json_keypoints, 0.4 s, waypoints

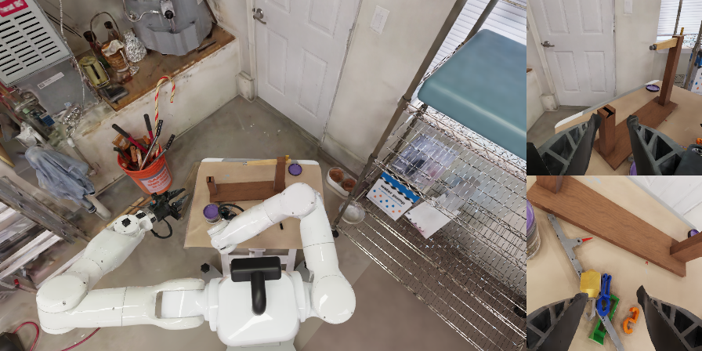R 377 65 106, 60 -19 -78, 27 -87 42, 47. L 422 285 240, 71 -63 -30, -66 -75 0, 31. Camera -99 3 1283, 50 -3 -86, -3 -100 2
{"right": {"points": [304.5, 88.0, 199.4, 367.5, 94.3, 92.1, 385.7, 36.0, 120.5]}, "left": {"points": [336.7, 360.6, 275.8, 405.3, 265.4, 239.8, 439.3, 303.9, 239.7]}}

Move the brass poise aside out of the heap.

{"right": {"points": [302.4, 111.2, 182.7, 360.6, 111.8, 72.5, 380.5, 55.0, 103.5]}, "left": {"points": [336.7, 360.7, 275.7, 405.0, 265.2, 239.8, 439.6, 304.2, 239.7]}}
